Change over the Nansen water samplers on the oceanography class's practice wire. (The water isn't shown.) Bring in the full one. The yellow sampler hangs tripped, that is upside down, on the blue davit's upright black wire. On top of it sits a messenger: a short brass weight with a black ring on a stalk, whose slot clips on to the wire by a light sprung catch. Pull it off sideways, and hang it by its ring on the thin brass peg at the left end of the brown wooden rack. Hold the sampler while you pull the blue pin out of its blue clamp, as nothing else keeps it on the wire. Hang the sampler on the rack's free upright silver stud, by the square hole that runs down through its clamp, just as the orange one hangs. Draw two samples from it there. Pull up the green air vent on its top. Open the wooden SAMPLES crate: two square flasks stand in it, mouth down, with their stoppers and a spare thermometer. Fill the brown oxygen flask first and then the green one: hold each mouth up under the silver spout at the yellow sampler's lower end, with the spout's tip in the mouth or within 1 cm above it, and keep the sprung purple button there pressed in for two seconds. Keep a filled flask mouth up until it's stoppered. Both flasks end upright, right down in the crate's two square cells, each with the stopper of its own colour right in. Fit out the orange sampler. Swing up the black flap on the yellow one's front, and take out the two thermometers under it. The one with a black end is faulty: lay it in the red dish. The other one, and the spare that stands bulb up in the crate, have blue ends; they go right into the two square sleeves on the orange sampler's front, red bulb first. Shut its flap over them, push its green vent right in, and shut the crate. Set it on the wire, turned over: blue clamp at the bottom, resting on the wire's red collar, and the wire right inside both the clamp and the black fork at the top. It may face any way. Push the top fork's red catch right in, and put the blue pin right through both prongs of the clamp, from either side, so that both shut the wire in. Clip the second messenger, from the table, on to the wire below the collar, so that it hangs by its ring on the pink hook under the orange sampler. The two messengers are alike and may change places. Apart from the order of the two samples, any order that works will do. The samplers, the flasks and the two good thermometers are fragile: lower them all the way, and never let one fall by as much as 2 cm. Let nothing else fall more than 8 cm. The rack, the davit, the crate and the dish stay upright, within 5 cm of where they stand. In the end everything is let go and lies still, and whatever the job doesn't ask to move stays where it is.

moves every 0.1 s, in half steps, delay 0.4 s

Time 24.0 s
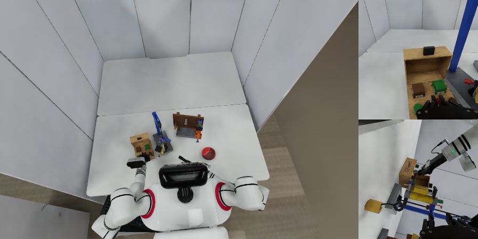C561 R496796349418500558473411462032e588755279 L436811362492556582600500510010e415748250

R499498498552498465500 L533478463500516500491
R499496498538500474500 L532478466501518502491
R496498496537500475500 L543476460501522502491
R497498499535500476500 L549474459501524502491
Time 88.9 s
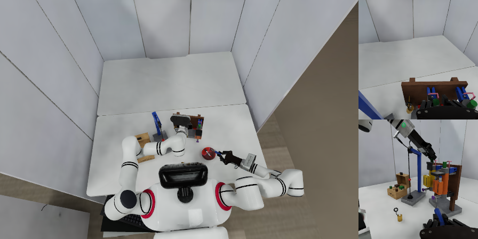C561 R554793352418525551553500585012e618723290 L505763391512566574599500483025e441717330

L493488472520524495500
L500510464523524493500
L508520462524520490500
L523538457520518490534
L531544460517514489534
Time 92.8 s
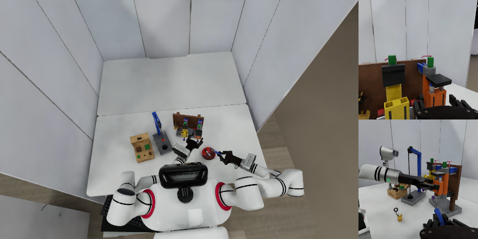C561 R554793352418525551553500585012e618723290 L525789380552521583585500447059e433752298

L502498499503500501483
L502500499501500502490
L502498499500500500490
L502498499500500500490
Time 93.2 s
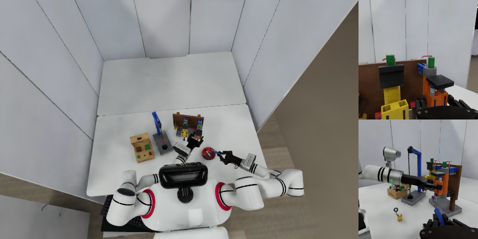C561 R554793352418525551553500585012e618723290 L526789381553520582584500446045e435752299

L500496500
L500492500
L500482500
L503474501
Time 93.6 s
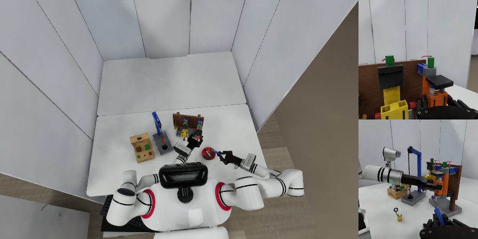C561 R554793352418525551553500585012e618723290 L526789381553520583584501446045e435752299

L503468501
L500464500
L496470484
L493478468501502497490
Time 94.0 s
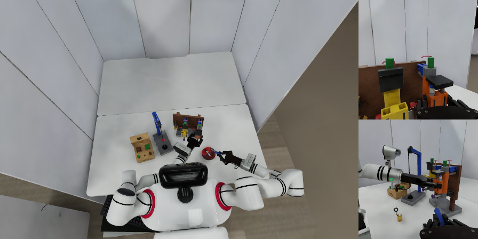C561 R554793352418525551553500585012e618723290 L526786381552520583584501446045e434751299

L476494452503504492490
L463500445510506488490
L459506442511506490490
L459504442512506492490e460506439
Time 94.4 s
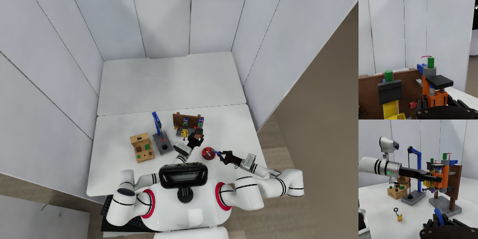C561 R554793352418525551553500585012e618723290 L527781377554520582583500445045e430751298

L457502441512506489490e464504438
L456508439511506490490
L448504450513502495490
L438498462514498497490e469494453
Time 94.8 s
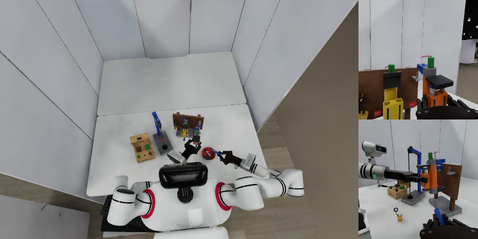C561 R554793352418525551553500585012e618723290 L521780365560509580580495440045e423752290

L439500468513498498490e472496445
L437502474511496504490
L435498482512492505490
L457496490519494515490
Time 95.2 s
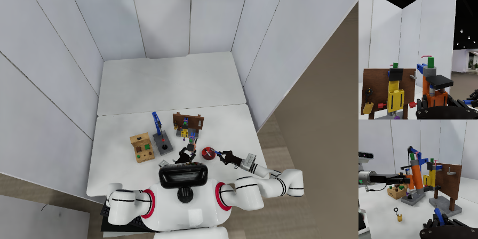C561 R554793352418525551553500585012e618723290 L512781354563499578578494437045e416751282

L485498497525496528490e502502456
L498496501543496554490e510506441
L497500499556494575490
L499498498560494579490
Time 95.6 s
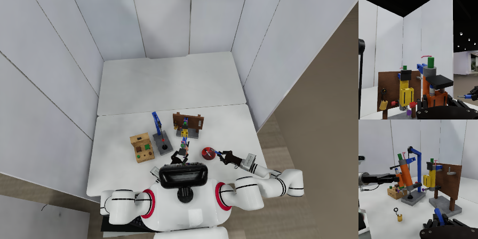C561 R554793352418525551553500585012e618723290 L501782350560496580580504440045e413750273

L498494501563494580490
L500494500563494580490e524506454
L501494502563494580490e526506453
L500496500564494582490
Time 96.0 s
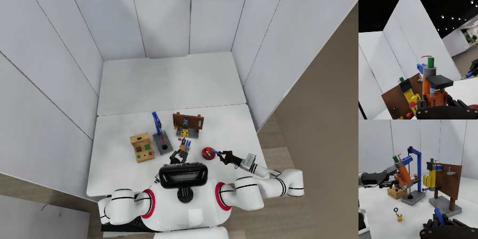C561 R554793352418525551553500585012e618723290 L501782350561496579559570459045e415751264

L500496500564494582490
L500494500563494580490
L501494502563494580490
L499492503563494580490e512502487
